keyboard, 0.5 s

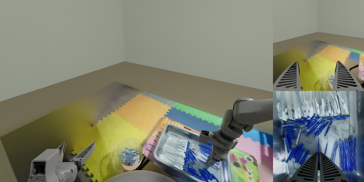R 410 659 334, -1 100 0, 57 0 82, 2. L -247 445 300, -3 35 93, 100 1 3, 119. Base. Camera 677, 0 50 87, 100 -1 0

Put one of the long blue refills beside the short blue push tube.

R> r22 s5 x2 L> x1
